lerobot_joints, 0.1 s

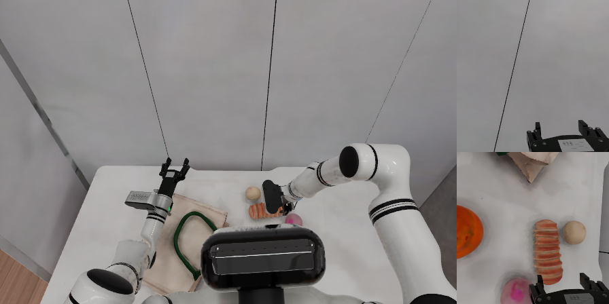R joints 99 92 -34 64 135 -9 -231, 472 -107 100, 37 13 -92, 91 17 38, 63. L joints -36 -117 163 1 -82 72 -31, 548 256 219, 97 -20 17, -24 -94 24, 63. Camera -98 36 986, 67 4 -74, 3 -100 -3
{"right_j1.pos": 99.5, "right_j2.pos": 91.8, "right_j3.pos": -34.5, "right_j4.pos": 64.4, "right_j5.pos": 135.5, "right_j6.pos": -9.5, "right_j7.pos": -231.3, "right_grip.pos": 100, "left_j1.pos": -36.0, "left_j2.pos": -116.6, "left_j3.pos": 163.0, "left_j4.pos": 0.8, "left_j5.pos": -82.4, "left_j6.pos": 71.8, "left_j7.pos": -30.8, "left_grip.pos": 100}

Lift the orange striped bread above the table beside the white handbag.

{"right_j1.pos": 90.5, "right_j2.pos": 99.6, "right_j3.pos": -29.3, "right_j4.pos": 48.4, "right_j5.pos": 134.5, "right_j6.pos": -15.2, "right_j7.pos": -237.0, "right_grip.pos": 100, "left_j1.pos": -36.0, "left_j2.pos": -116.6, "left_j3.pos": 163.0, "left_j4.pos": 0.8, "left_j5.pos": -82.4, "left_j6.pos": 71.8, "left_j7.pos": -30.8, "left_grip.pos": 100}
